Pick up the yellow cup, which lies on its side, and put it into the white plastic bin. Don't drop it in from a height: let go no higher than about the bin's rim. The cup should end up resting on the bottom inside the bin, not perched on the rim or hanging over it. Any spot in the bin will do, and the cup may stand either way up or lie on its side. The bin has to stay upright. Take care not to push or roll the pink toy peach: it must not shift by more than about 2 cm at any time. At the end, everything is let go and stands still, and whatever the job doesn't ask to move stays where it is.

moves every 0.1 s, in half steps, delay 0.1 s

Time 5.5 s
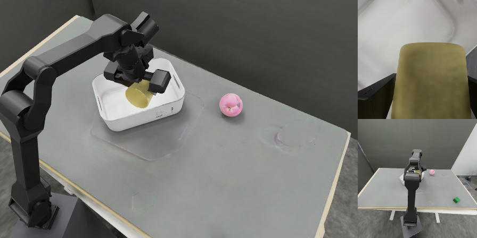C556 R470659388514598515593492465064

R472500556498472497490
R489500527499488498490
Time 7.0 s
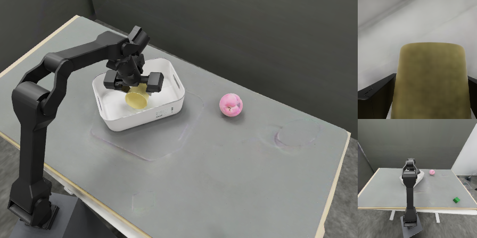C556 R464683401513598516598490481064

R500524500
R502514499
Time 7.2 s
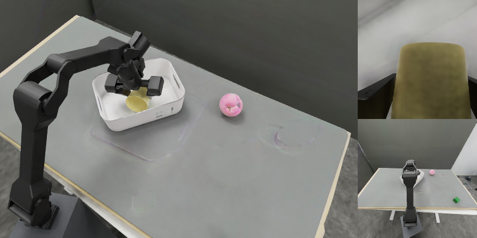C556 R464687401513598516598490481064

R500506500
hold
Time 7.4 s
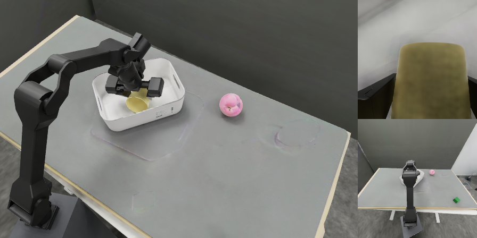C556 R464688401513598516598490481064

hold
hold
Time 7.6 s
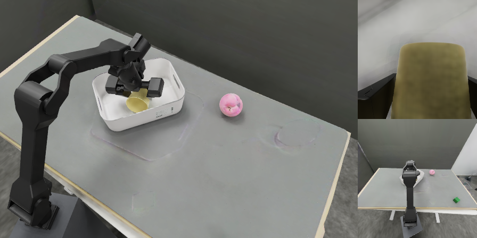C556 R464688401513598516598490481064

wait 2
R500502500500500500524
R500502500500498500524
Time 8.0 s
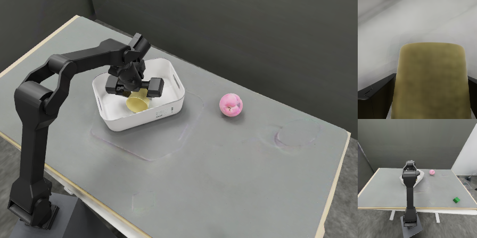C556 R464688401513598516598490481064

R500500500500500500522
hold
